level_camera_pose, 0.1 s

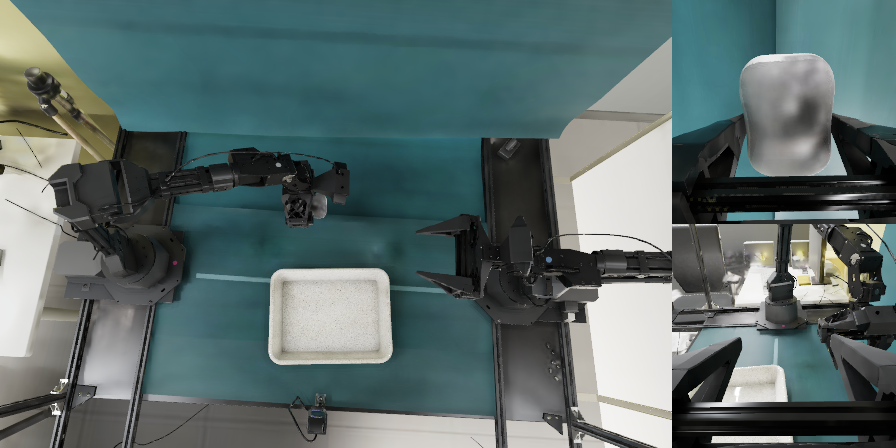R 171 682 142, -100 -4 7, 7 2 100, 69. L -62 885 301, 14 99 -1, -1 -1 -100, 62. Camera 987, 1 96 28, 100 -1 0
R543671286400496507507502600069 L484721325514599499499499400062

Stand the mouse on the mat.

L492723332517599500500499400042
